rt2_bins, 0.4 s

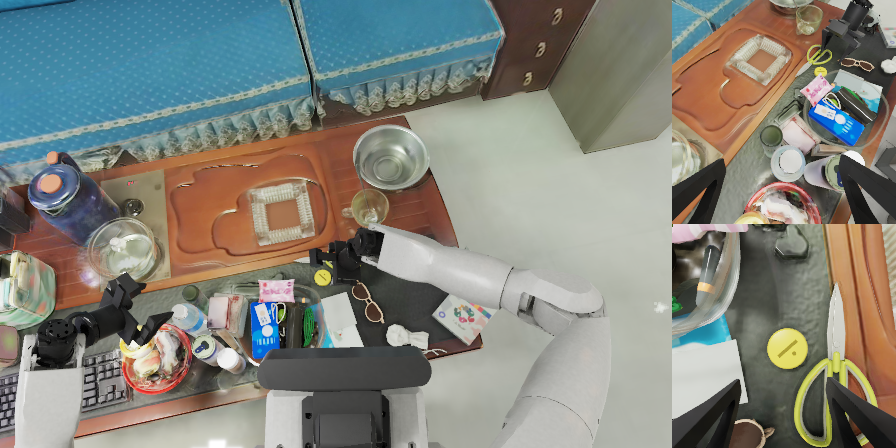R 498 26 69, -3 45 -89, 100 7 0, 68. L 356 399 319, 52 -52 -67, -70 -71 0, 90. Camera 80 1 1307, 41 1 -91, -2 -100 -2

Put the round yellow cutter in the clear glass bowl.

0 129 126 126 129 129 129 63 128 128 128 128 128 128 2
